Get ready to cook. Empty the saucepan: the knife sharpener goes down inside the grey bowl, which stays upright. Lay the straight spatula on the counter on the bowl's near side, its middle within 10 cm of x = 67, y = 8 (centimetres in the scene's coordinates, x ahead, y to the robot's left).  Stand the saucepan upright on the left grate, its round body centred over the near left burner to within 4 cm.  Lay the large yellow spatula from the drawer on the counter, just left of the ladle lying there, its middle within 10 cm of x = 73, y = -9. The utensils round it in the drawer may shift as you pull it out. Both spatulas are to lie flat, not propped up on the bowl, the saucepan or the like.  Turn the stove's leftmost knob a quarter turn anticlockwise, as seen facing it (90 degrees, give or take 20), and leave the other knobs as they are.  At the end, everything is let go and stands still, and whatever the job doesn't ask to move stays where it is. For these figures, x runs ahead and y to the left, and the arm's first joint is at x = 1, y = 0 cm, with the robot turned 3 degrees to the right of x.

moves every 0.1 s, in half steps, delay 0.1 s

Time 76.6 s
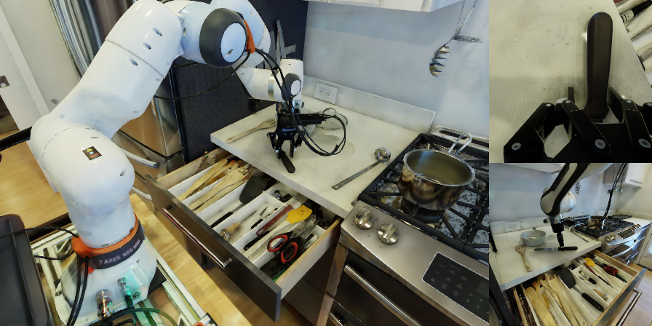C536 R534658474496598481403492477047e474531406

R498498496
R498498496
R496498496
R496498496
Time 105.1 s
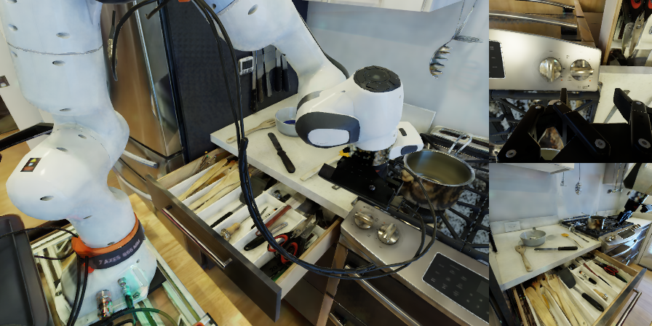C536 R571623380526593524430501571064e460496356

hold
hold
hold
hold
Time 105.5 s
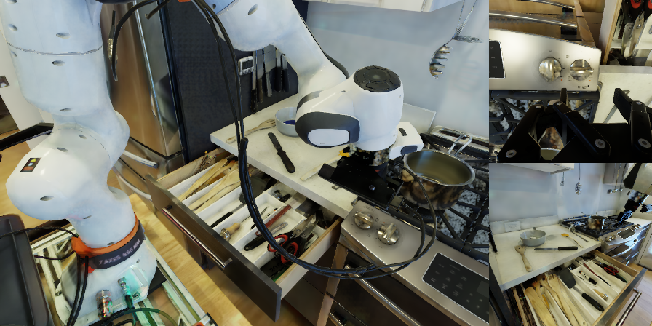C536 R571623380526593524430501571064e460496356

hold
hold
hold
hold
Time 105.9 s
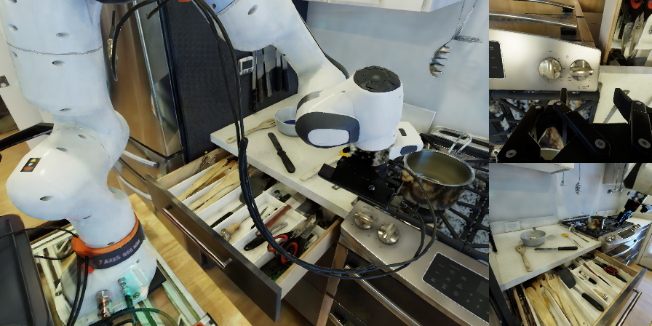C536 R571623380526593524430501571064e460496356

hold
hold
hold
hold
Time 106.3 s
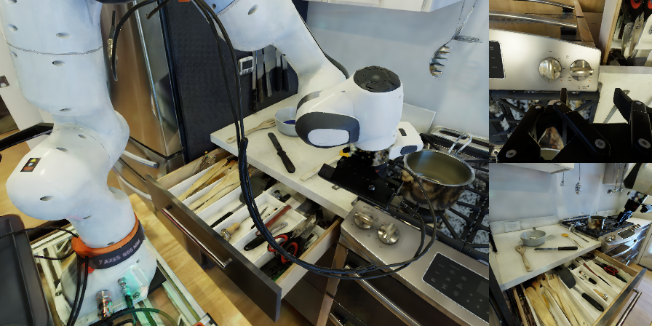C536 R571623380526593524430501571064e460496356

done
